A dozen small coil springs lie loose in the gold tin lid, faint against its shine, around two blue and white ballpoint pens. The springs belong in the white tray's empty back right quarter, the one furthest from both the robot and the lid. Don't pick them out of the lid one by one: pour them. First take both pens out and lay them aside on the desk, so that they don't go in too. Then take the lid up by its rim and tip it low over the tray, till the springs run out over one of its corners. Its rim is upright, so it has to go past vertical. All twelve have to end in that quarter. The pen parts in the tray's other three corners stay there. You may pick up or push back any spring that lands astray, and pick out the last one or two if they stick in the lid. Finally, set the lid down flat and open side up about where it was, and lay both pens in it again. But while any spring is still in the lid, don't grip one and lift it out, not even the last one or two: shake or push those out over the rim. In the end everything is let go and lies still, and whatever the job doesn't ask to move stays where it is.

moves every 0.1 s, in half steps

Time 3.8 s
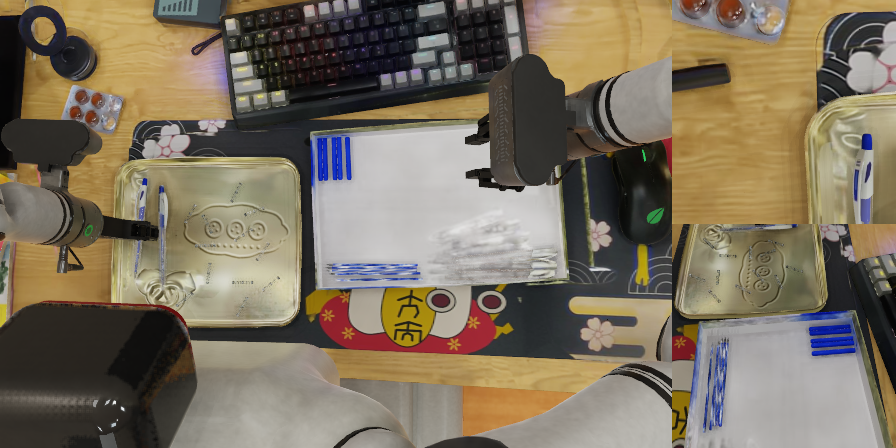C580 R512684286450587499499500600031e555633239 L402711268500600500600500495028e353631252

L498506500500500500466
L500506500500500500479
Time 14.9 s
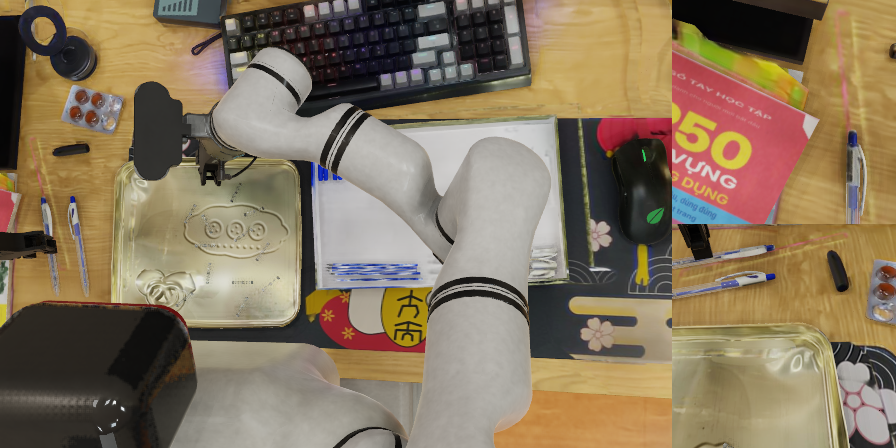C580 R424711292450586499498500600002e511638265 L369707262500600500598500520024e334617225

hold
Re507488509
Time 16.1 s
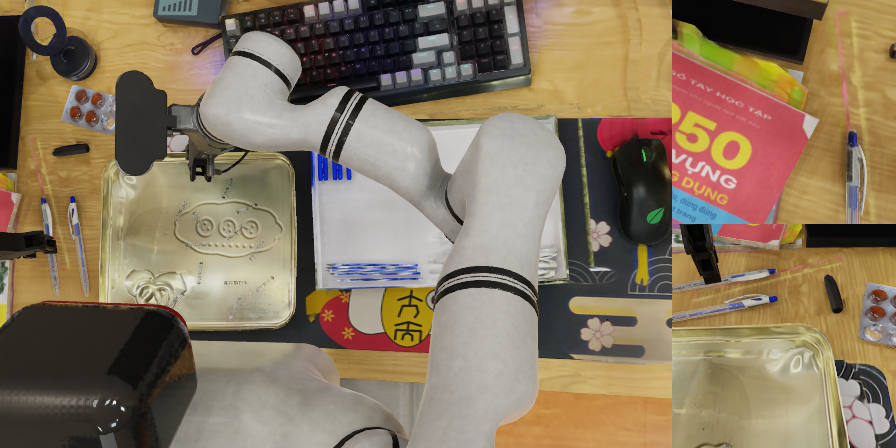C580 R424701292450587500498499600002e513633269 L369707262500600500598500520024e334617225

hold
hold
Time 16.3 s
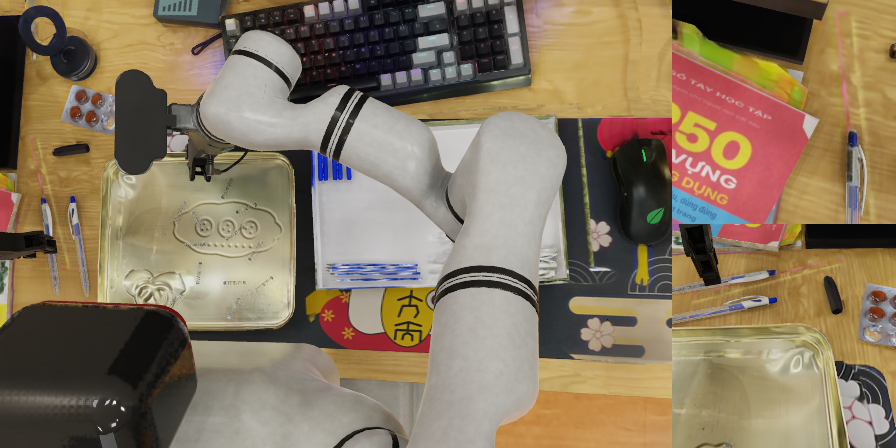C580 R424701292450587500498500600002e513633269 L369707262500600500598500520024e334617225

hold
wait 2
R509476509509492493499
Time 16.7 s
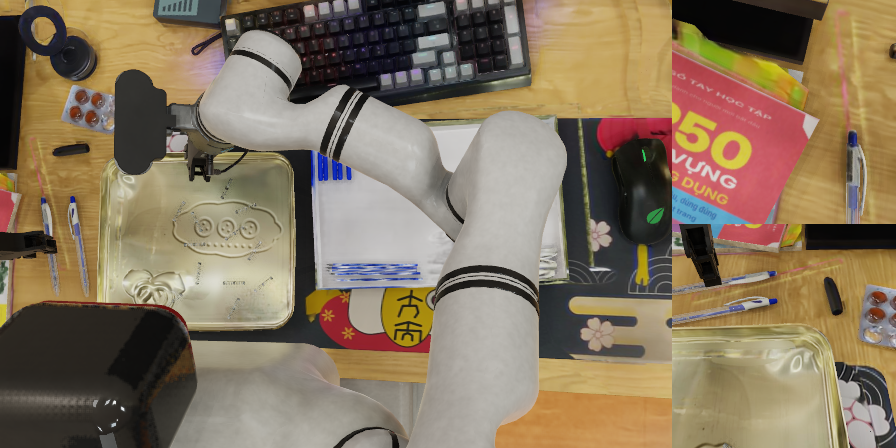C580 R424700292451587500497499600002e513632270 L369707262500600500598500520024e334617225

R521450519517486485499
R524446528519482485499
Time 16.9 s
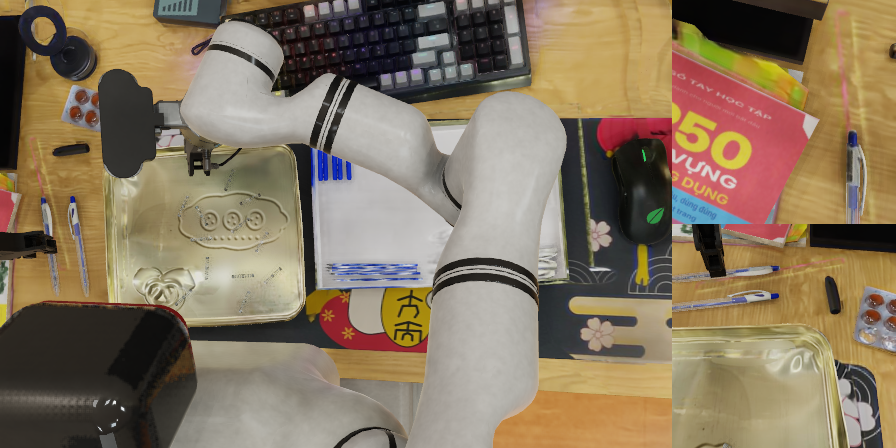C580 R426695294455589503491493599002e512628273 L369707262500600500598500520024e334617225

R528456528517480487499
R530470528513480491499
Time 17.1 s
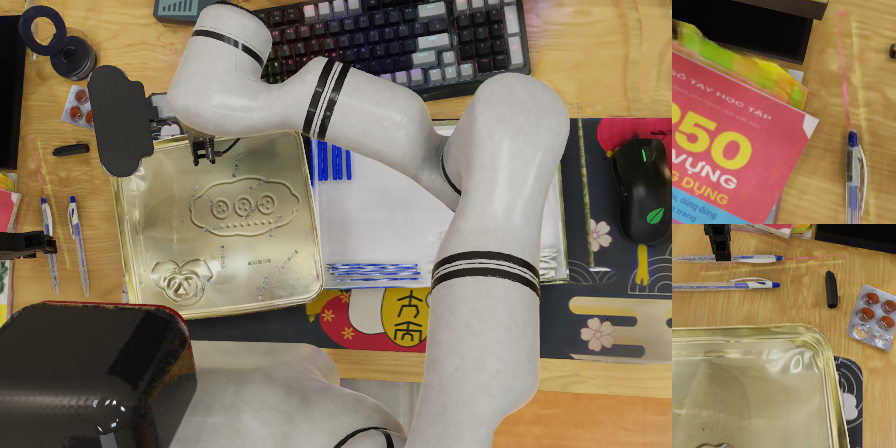C580 R429691297459591504483488598002e512623275 L369707262500600500598500520024e334617225

R530480528508478495499
R534490530504478496499
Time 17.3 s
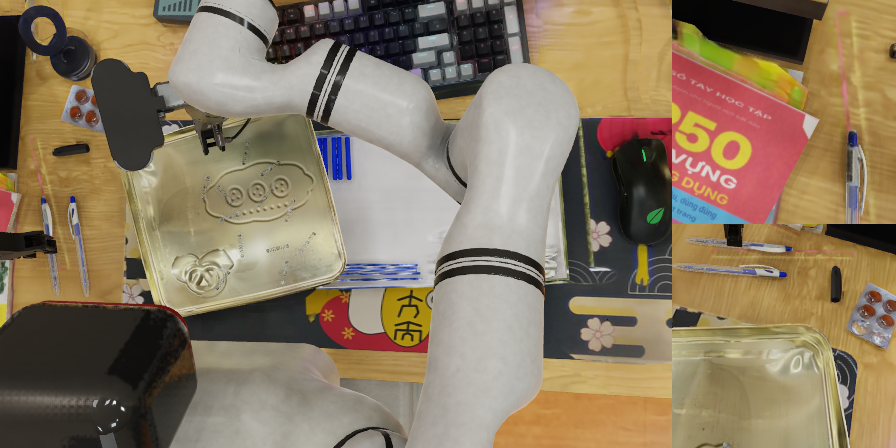C580 R432689299460592503474485595002e513621276 L369707262500600500598500520024e334617225

R534490530502478498499
R534492528502476498499
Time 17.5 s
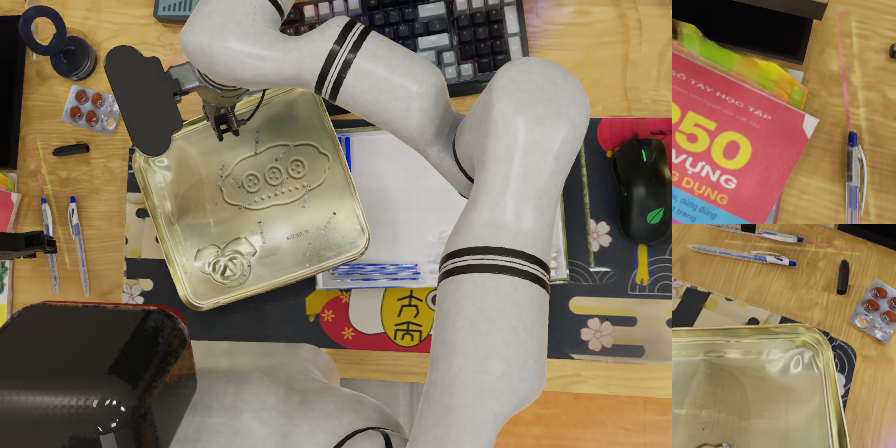C580 R436688302460592500465484592002e514619277 L369707262500600500598500520024e334617225

R532492526504476498499
R531492522504476498499
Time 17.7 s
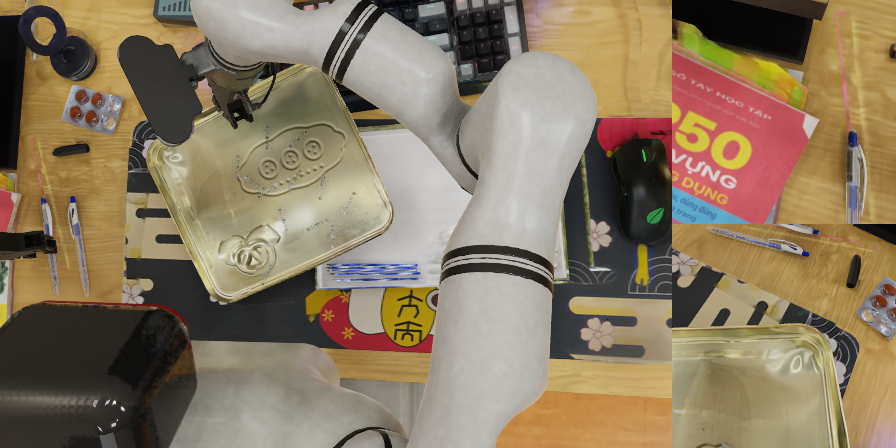C580 R439688305461592498456483588002e515617277 L369707262500600500598500520024e334617225

R531492518502474498499
R531490514502476498499
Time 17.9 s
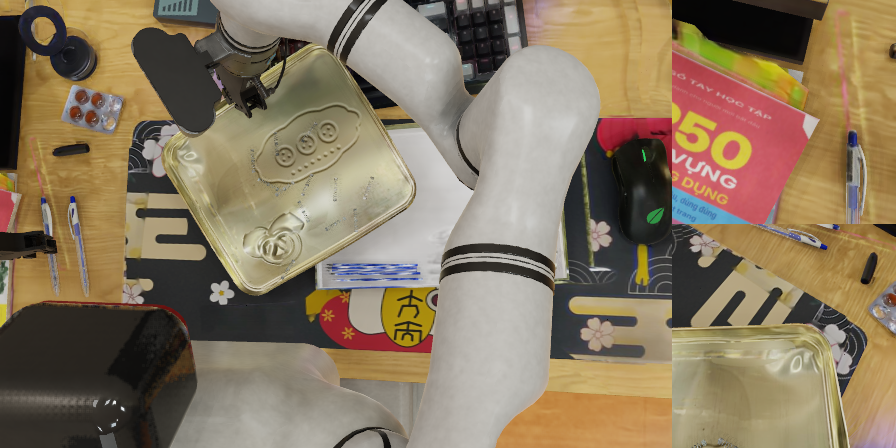C580 R441687306462592496449483584002e515616278 L369707262500600500598500520024e334617225

R529490512504476498499
R529490510504474498499
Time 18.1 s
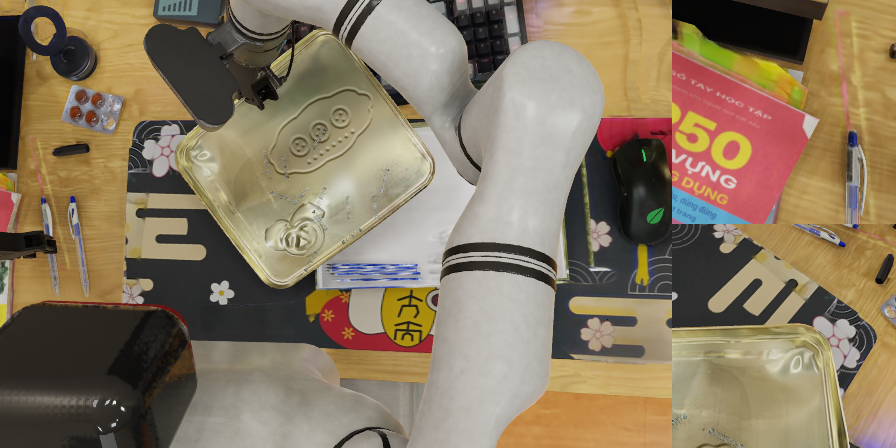C580 R445686308463593493439481577002e515614278 L369707262500600500598500520024e334617225

R530490506504474500499
R528488502504474500499
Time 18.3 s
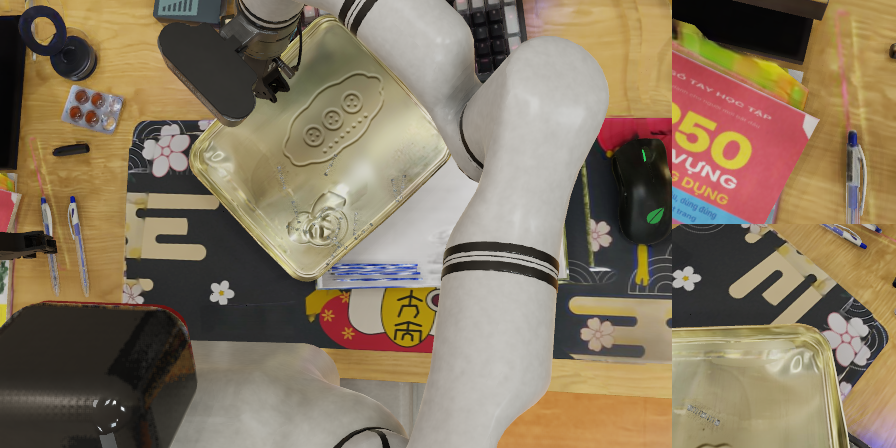C580 R448685308463593491431480570002e515613279 L369707262500600500598500520024e334617225

R530490500504474500499
R530488496506474500499
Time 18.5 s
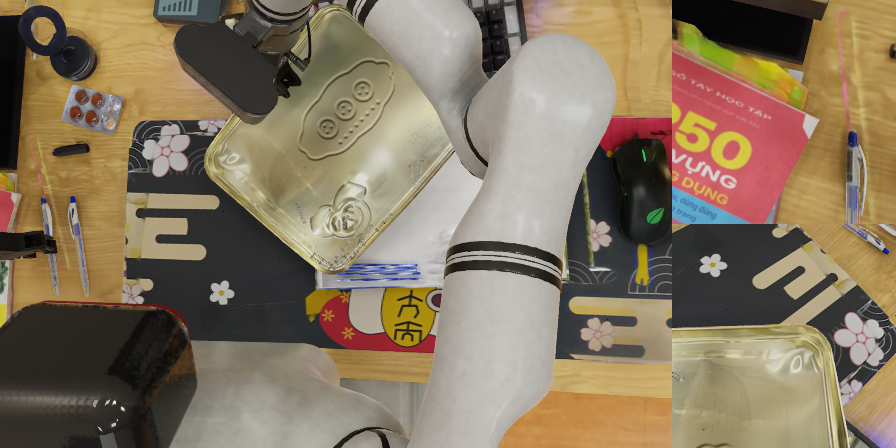C580 R451684308464593489425478562002e516612279 L369707262500600500598500520024e334617225

R531488492506476500499
R533488488506474500499
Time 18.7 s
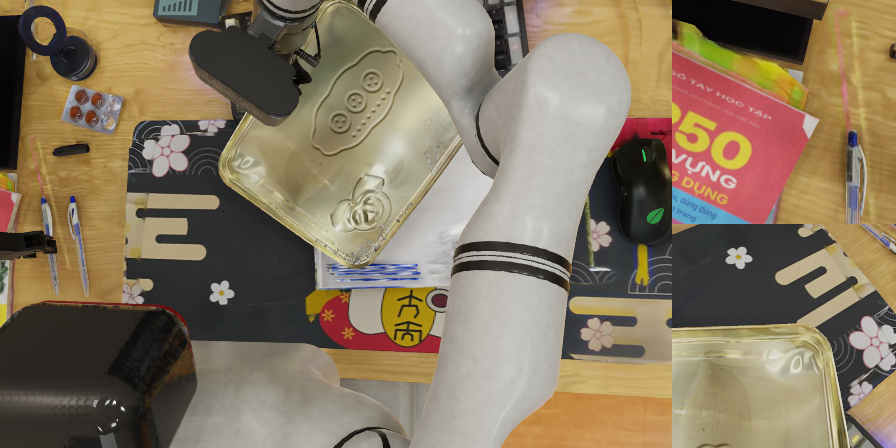C580 R454682307465593488419476553002e518611279 L369707262500600500598500520024e334617225

R535488484508474501499
R533486482508476503499
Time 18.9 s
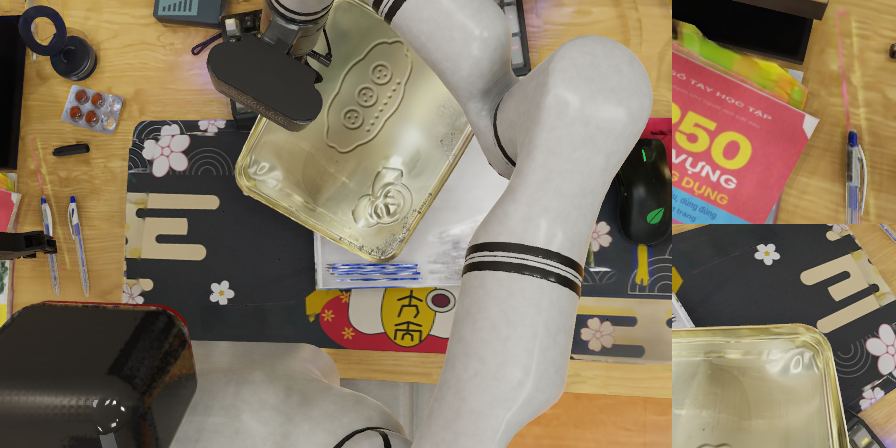C580 R457681305466593488414474544002e521611278 L369707262500600500598500520024e334617225

R535486482508476503499
R531486486508478503499
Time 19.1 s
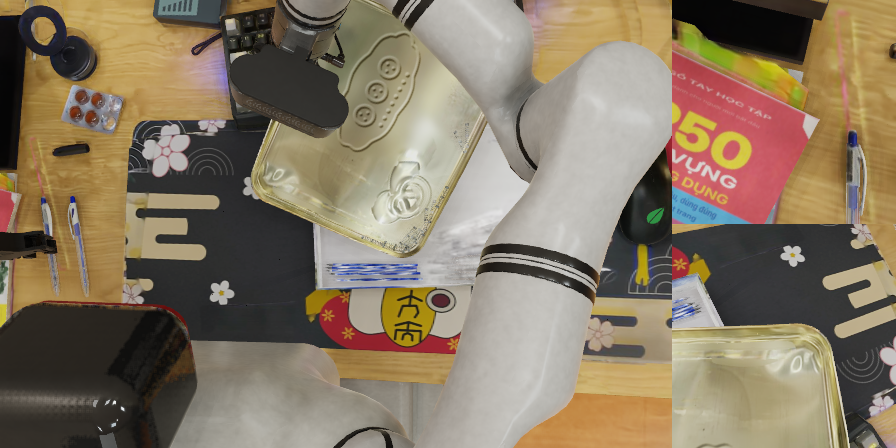C580 R460679304466593488411472535002e525611277 L369707262500600500598500520024e334617225

R525486490508480503499
R520488495508484503499
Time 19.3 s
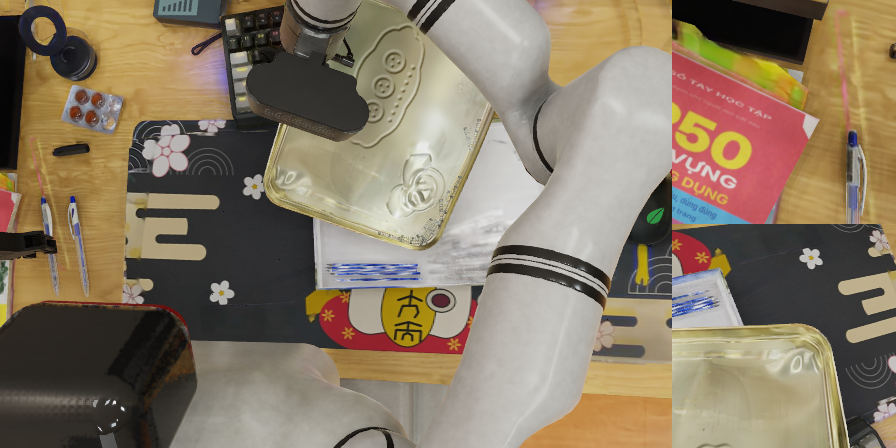C580 R462678303466593488409470528002e527611276 L369707262500600500598500520024e334617225

R518490501508484503499e515508493
R518490503508486505499e515510493
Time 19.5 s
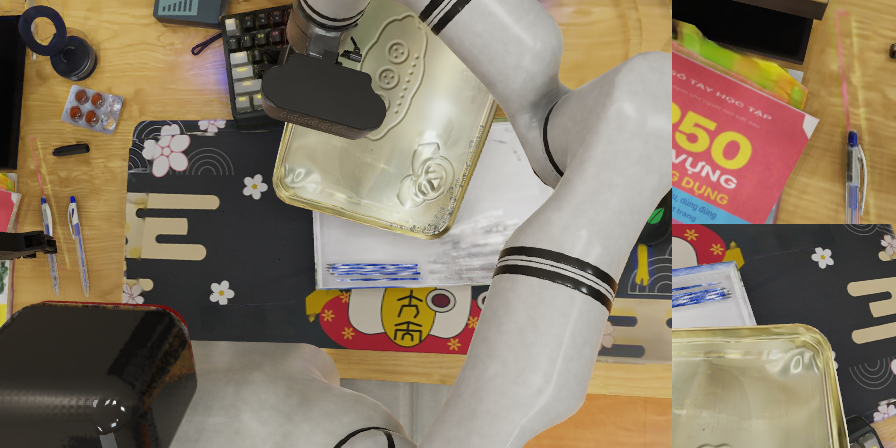C580 R463676303465593489408468521002e529611276 L369707262500600500598500520024e334617225

R516492501508488505499
R522490502512490507499
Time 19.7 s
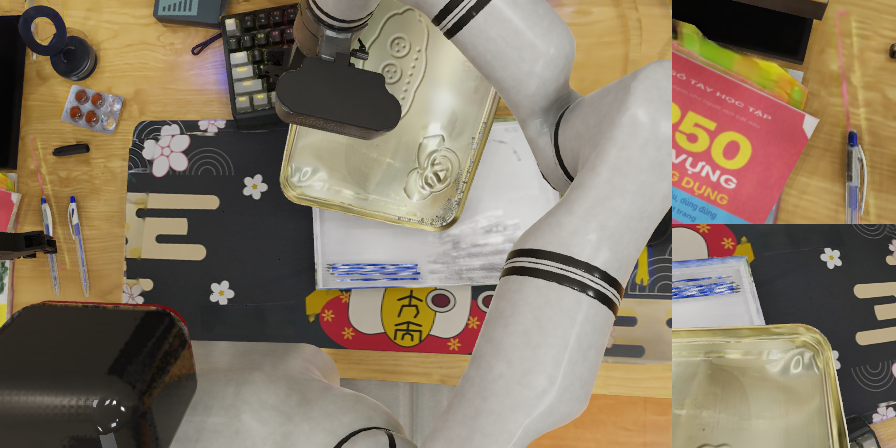C580 R465675303463593491408465515002e531612275 L369707262500600500598500520024e334617225

R528488502513490509499
R534488498515492509499
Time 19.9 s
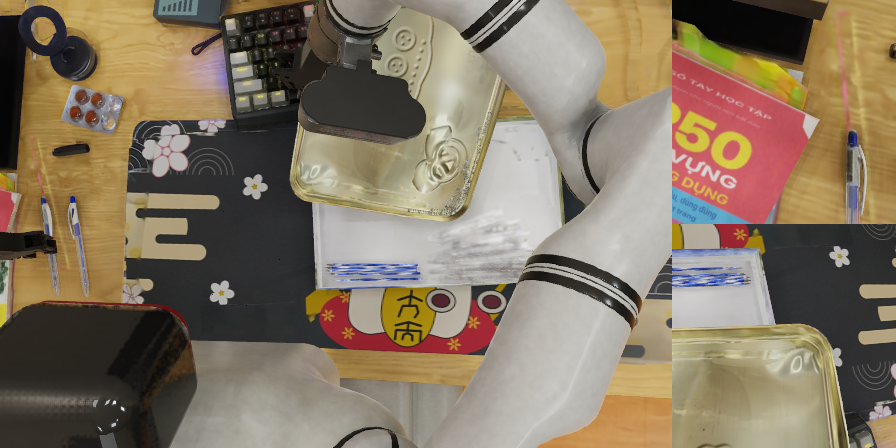C580 R467674303460592494408461510002e536613272 L369707262500600500598500520024e334617225

R536484497517494511499
R542476499521498515499
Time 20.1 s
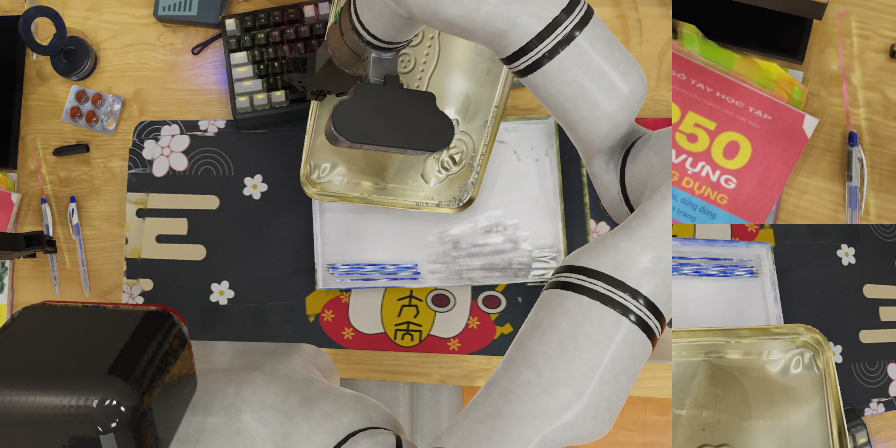C580 R469672302457590498410457505002e541614269 L369707262500600500598500520024e334617225

R546470501523502518499
R550466503525504518499
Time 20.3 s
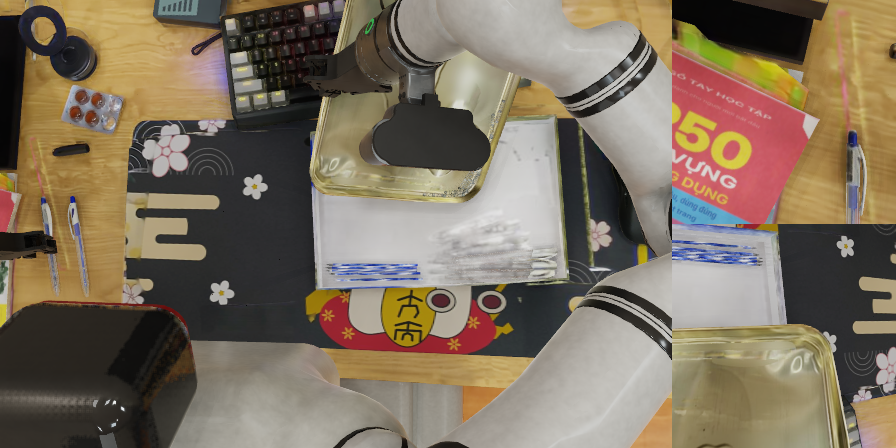C580 R474668303450586508414449500002e550616261 L369707262500600500598500520024e334617225

R552462508529504520499
R550464497529502520499
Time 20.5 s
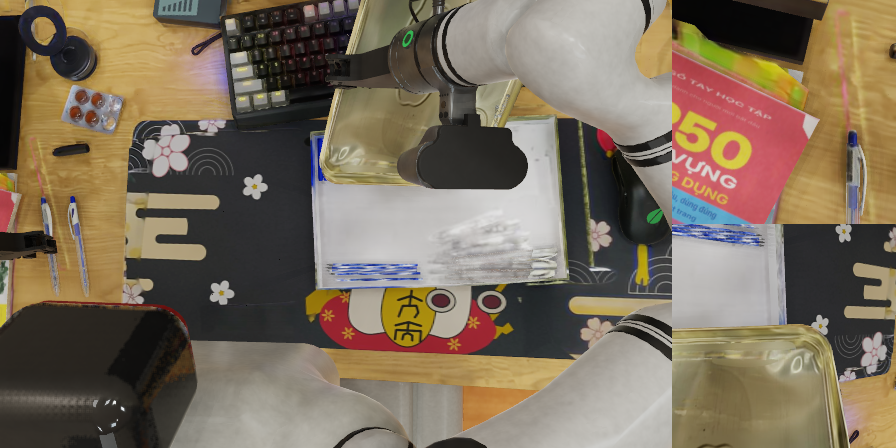C580 R479663303443580517418443493002e557618252 L369707262500600500598500520024e334617225

R549466483527504520499
R546468477529504522499
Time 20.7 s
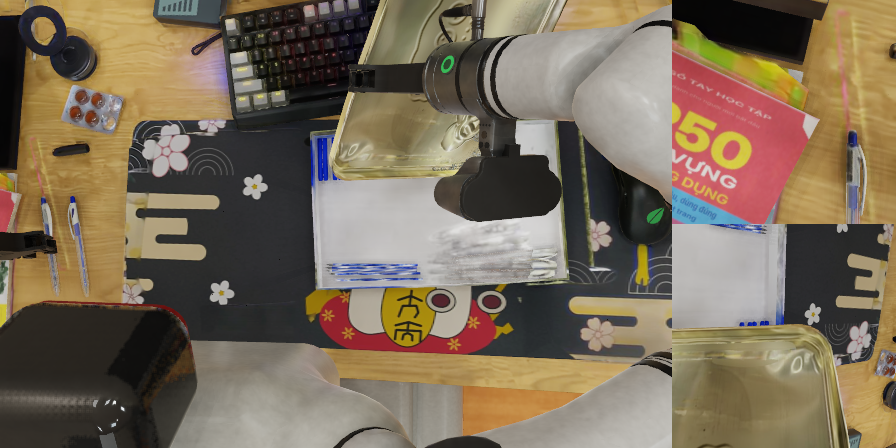C580 R483659301437573526422438486002e561622240 L369707262500600500598500520024e334617225

R548470477529504522499
R546472475526504524499
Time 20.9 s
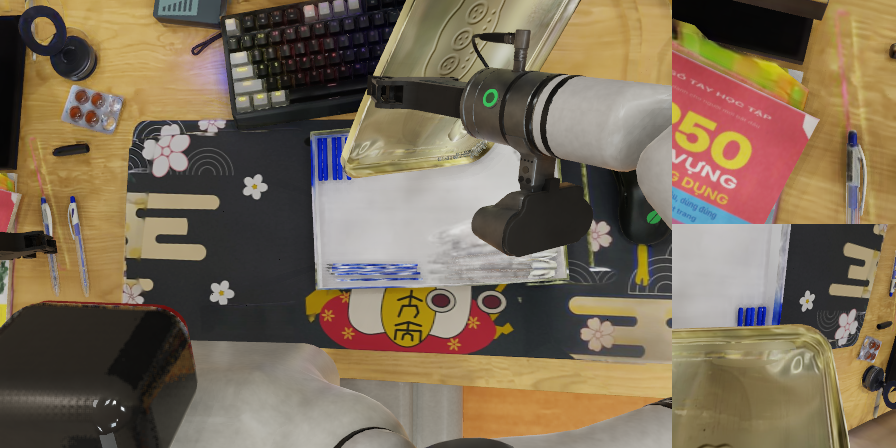C580 R487656300433567532426436481002e563625231 L369707262500600500598500520024e334617225

R544472473526504524499
R543480463526504524499
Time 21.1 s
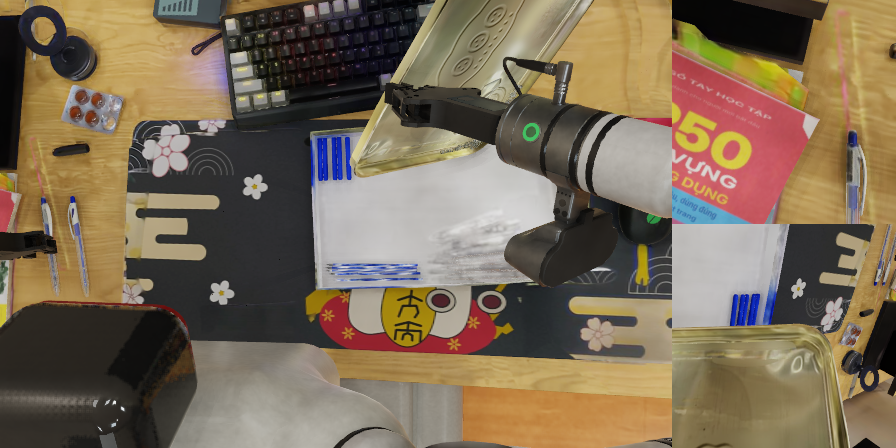C580 R491653297428558539431432474002e562630219 L369707262500600500598500520024e334617225

R543488453528504524499
R544496449526504524499
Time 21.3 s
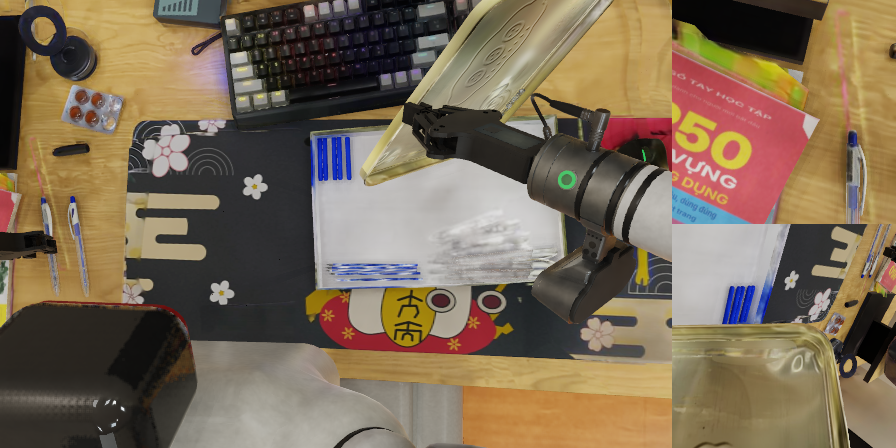C580 R496651291423544546438431463002e556636205 L369707262500600500598500520024e334617225

R542500447524504524499
R540504449522504524499
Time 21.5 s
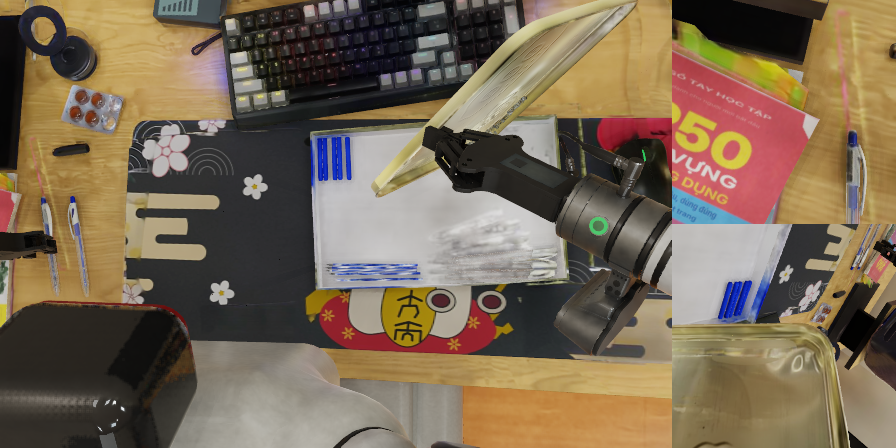C580 R501651285420534550443430457002e550640197 L369707262500600500598500520024e334617225

R536506450521504521499
R520504471511502513499
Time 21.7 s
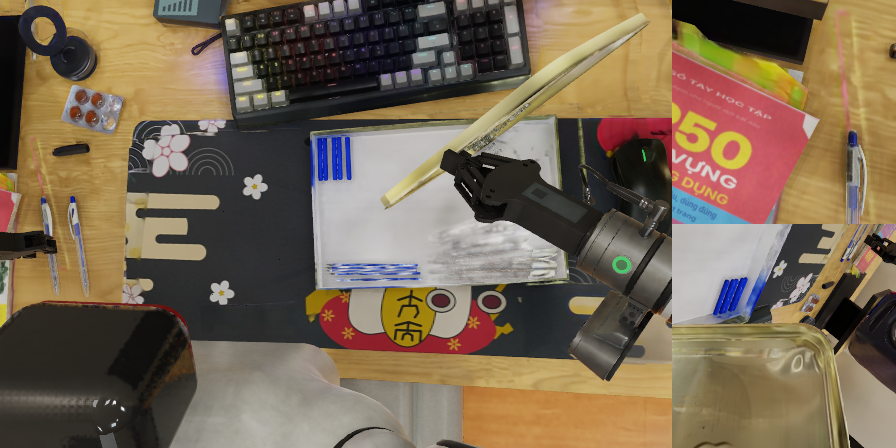C580 R504652281419526552447430453002e545642193 L369707262500600500598500520024e334617225

R516504475511502511499e472518492
R520504471517500513499e472518494
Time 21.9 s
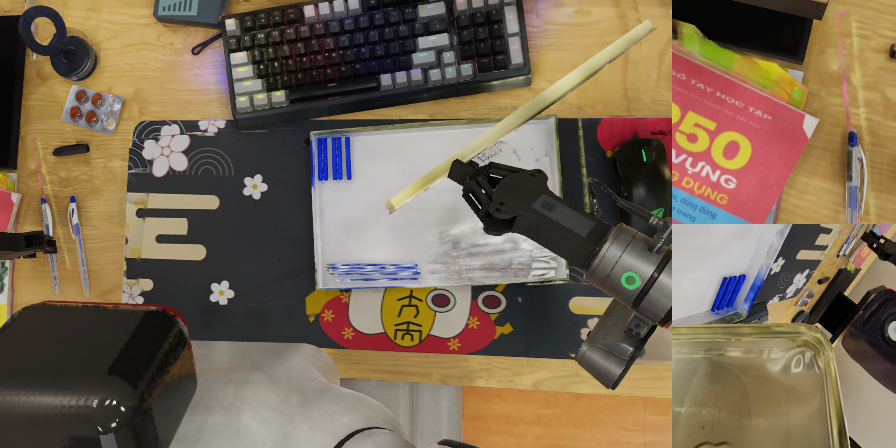C580 R506652278418520554449431449002e543644192 L369707262500600500598500520024e334617225

R520506471513500513499
R511500483507502509499
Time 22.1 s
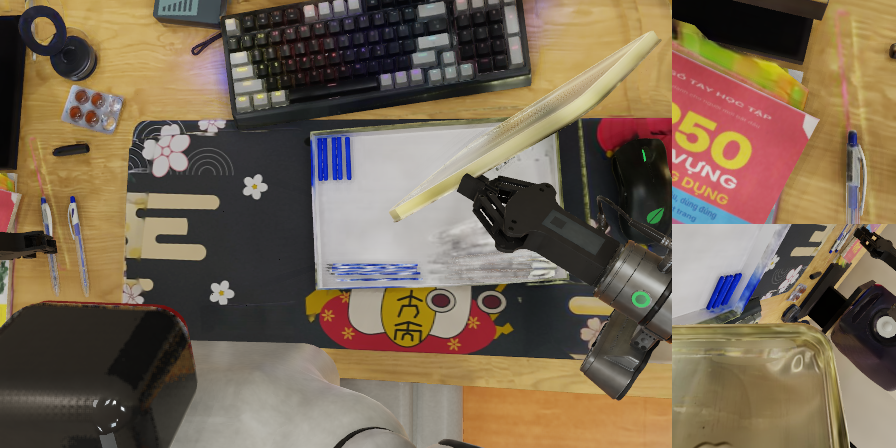C580 R507653276417516554452431446002e541644192 L369707262500600500598500520024e334617225

R509500485508502507499
R511500485510500507499
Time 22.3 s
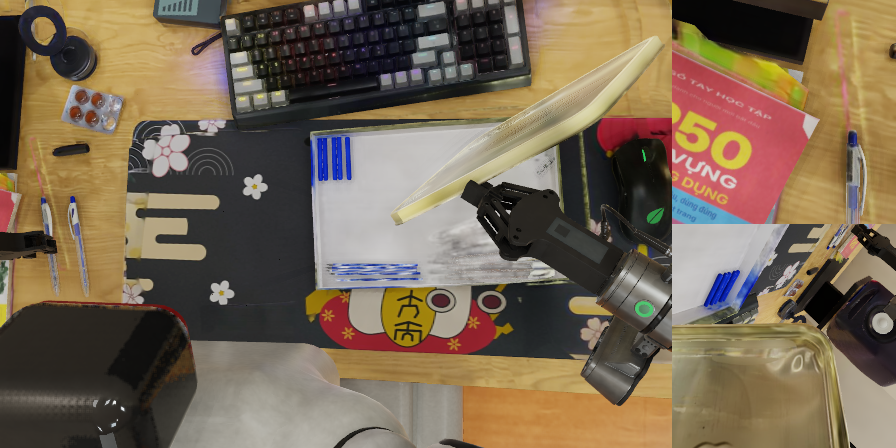C580 R508653275417513555453431445002e540645192 L369707262500600500598500520024e334617225

R511500487508500507499
R509500489506500506499
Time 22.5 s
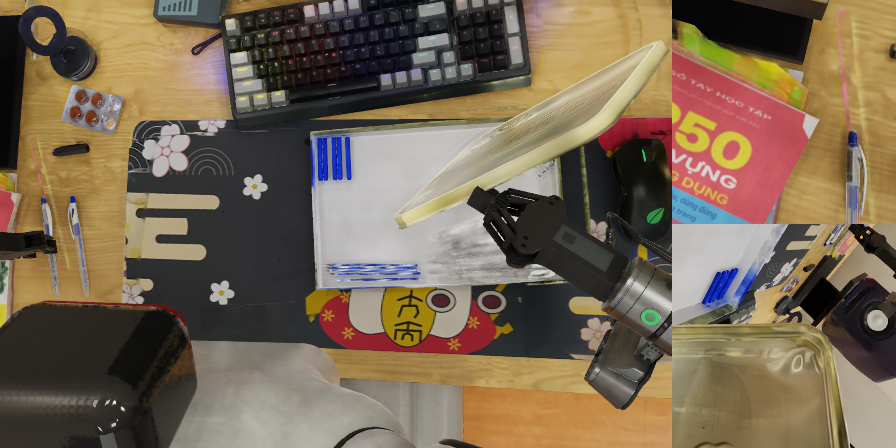C580 R510653273417509555455432443002e540645192 L369707262500600500598500520024e334617225

R507500488506500506499
R507498488508500505499
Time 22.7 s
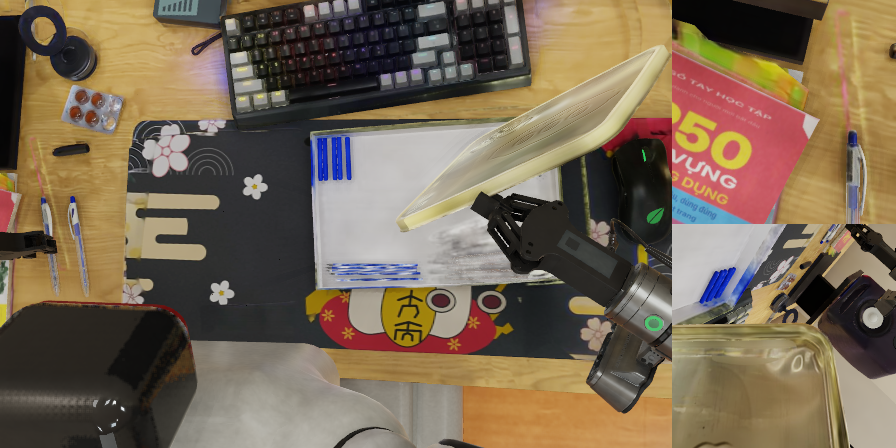C580 R511653272417506555456432441002e540645192 L369707262500600500598500520024e334617225

R507498486508500505499
R505498492
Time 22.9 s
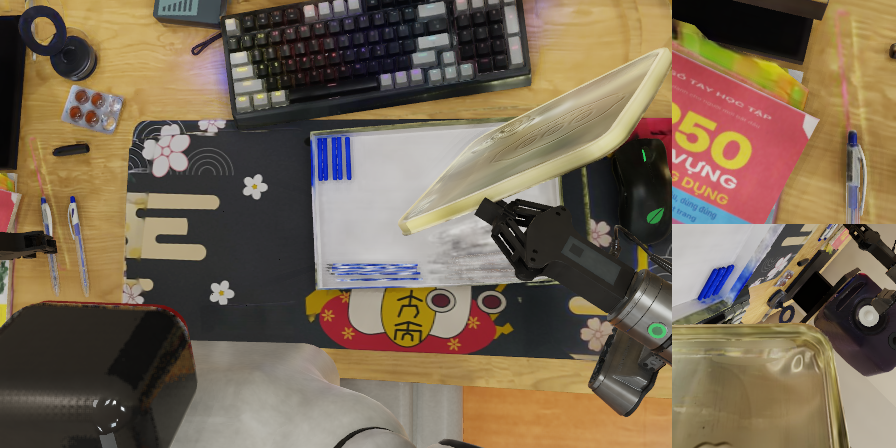C580 R511653271417504556457433440002e540645192 L369707262500600500598500520024e334617225

hold
hold
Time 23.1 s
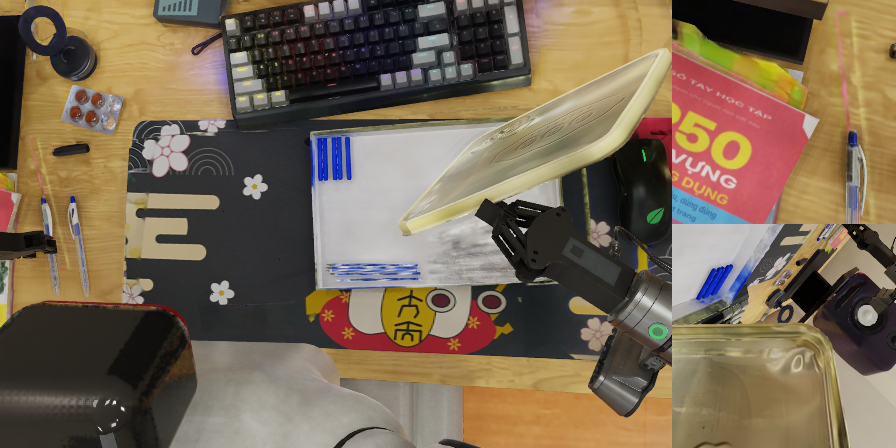C580 R511653271417504556457433440002e540645192 L369707262500600500598500520024e334617225

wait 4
R493492510496500496499
R487484519490500493499
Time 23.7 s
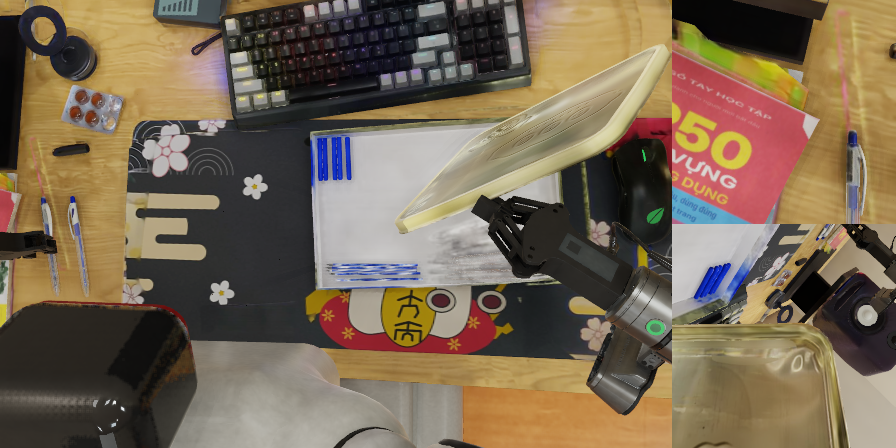C580 R510652272417506555456432441002e540645192 L369707262500600500598500520024e334617225

R469474544477500482499
R452466563466500474499
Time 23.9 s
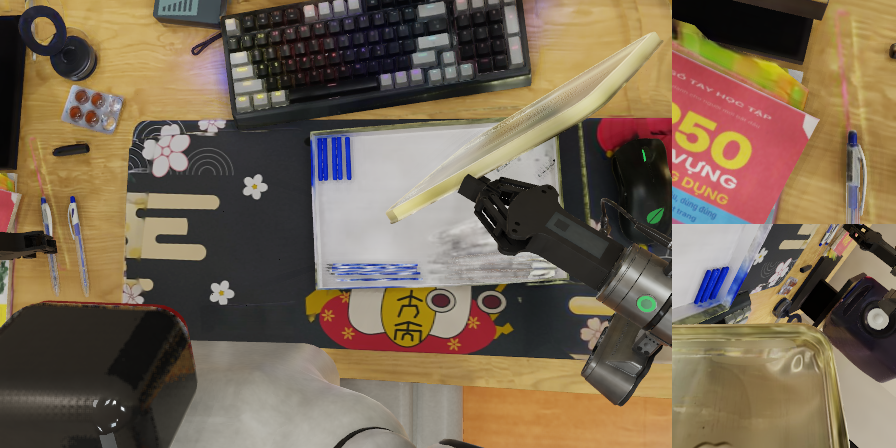C580 R506649277418517554452429449002e543643192 L369707262500600500598500520024e334617225

R437474572464504469499
R430488577462508467499
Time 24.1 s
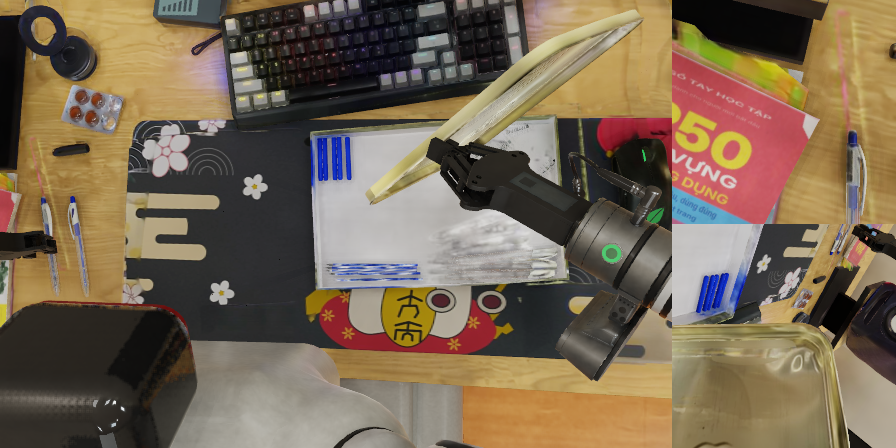C580 R499646285421533552444426462002e550639196 L369707262500600500598500520024e334617225

R426498579462512469499
R426504579464516469499
